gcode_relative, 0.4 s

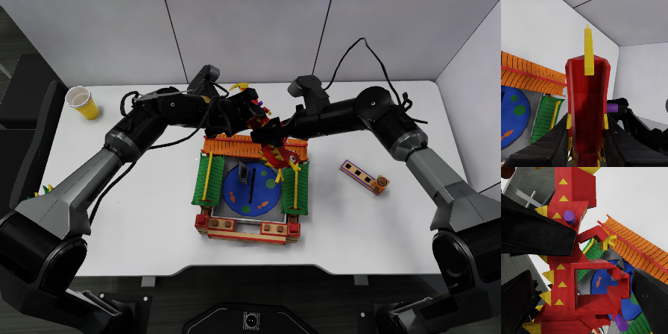R 360 -34 265, 18 79 -59, 57 -57 -59, 99. L 382 2 282, 35 -68 -65, 16 -64 75, 29. Camera 2 -5 852, 42 2 -91, 1 -100 -2

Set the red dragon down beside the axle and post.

T1 G91 G1 X-6.0 Y-22.2 Z17.6 A0.0 B0.0 C0.0 S99.7
T2 G91 G1 X-0.5 Y-0.1 Z-0.2 A-0.2 B0.0 C0.1 S0.0
